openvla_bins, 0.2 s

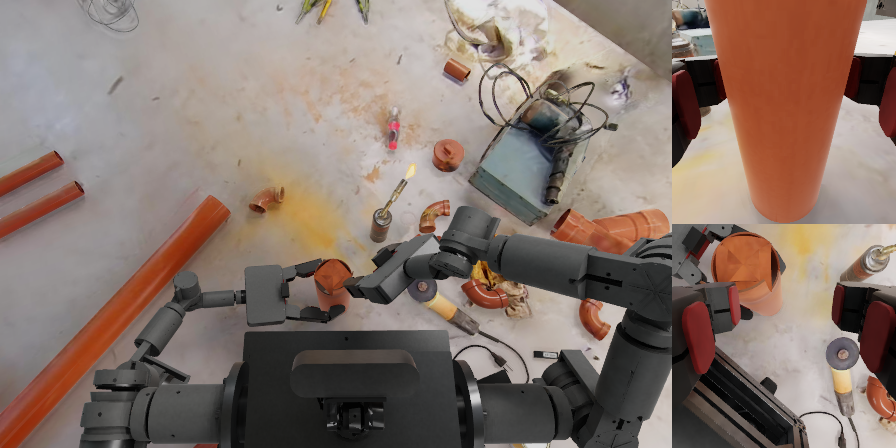R 85 124 1132, -24 12 96, 75 -61 26, 106. L 7 205 1348, 98 -4 21, 12 92 -36, 100. Camera 1502, -1 -38 -92

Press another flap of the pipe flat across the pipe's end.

141 148 137 128 128 128 255 128 128 128 128 128 128 159
